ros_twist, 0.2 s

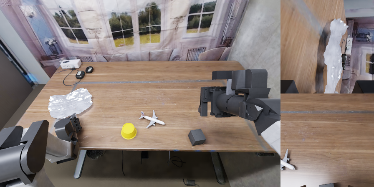R 334 -245 218, 73 2 -68, 2 -100 -1, 74. L 429 376 39, 78 51 -35, 30 19 94, 30. Camera 23 15 645, 69 2 -73, 1 -100 -2

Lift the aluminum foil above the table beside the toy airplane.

right_twist: {linear: {x: 0.000, y: 0.000, z: 0.000}, angular: {x: 0.00, y: 0.00, z: 0.00}}
right_gripper: {position: 0.074}
left_twist: {linear: {x: -0.003, y: 0.001, z: -0.001}, angular: {x: 0.01, y: -0.01, z: 0.03}}
left_gripper: {position: 0.030}
